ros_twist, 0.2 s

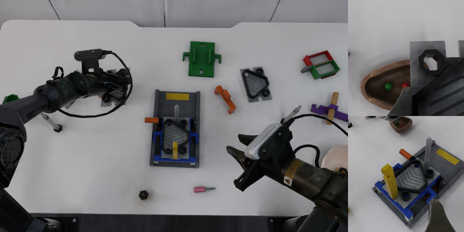R 179 -144 252, 57 58 -58, 68 -73 -6, 33. L 421 179 114, 54 -23 -81, -3 -97 25, 79. Camera -1 1 858, 38 0 -92, -1 -100 0

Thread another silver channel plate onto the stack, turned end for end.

right_twist: {linear: {x: 0.000, y: 0.000, z: 0.000}, angular: {x: 0.00, y: 0.00, z: 0.00}}
right_gripper: {position: 0.033}
left_twist: {linear: {x: -0.112, y: 0.017, z: -0.046}, angular: {x: 0.19, y: -0.03, z: -0.04}}
left_gripper: {position: 0.038}
